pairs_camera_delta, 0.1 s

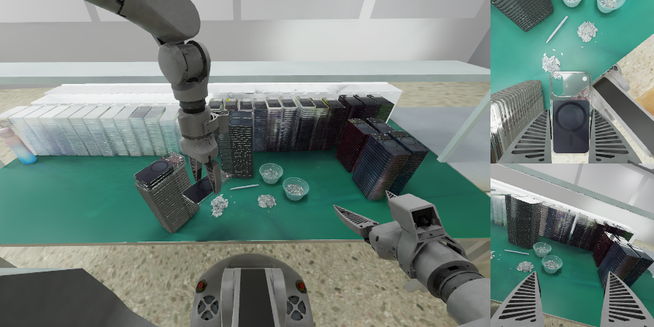R 298 100 506, 3 -27 96, 95 -29 -11, 119. L -115 62 600, 0 79 62, 78 38 -49, 73. Base. Camera 688, 0 -78 -63

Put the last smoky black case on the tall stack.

R: position x=+0 y=+0 z=+0 | L: position x=-4 y=-8 z=-6 rotation rx=+0.4 ry=-0.5 rz=-0.6 grip=-5 | base forward=+0 left=+0 turn_left=+0.0
